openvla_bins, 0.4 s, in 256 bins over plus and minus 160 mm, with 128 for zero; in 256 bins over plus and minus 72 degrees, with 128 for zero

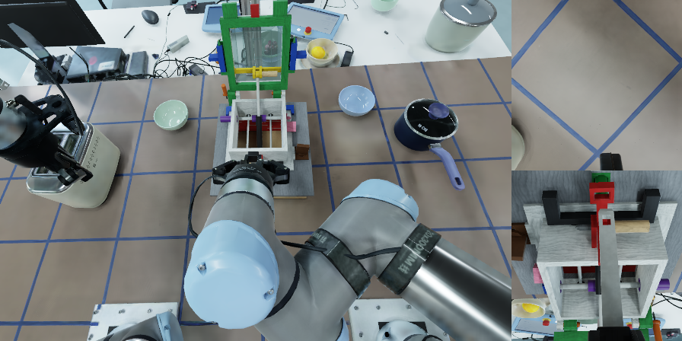R -5 -19 481, 5 -36 93, -100 0 5, 21. L -378 11 527, 6 41 91, 70 63 -33, 1. Camera 795, -6 -41 -91

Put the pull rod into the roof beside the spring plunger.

128 128 129 128 128 128 0 128 128 128 128 128 128 0
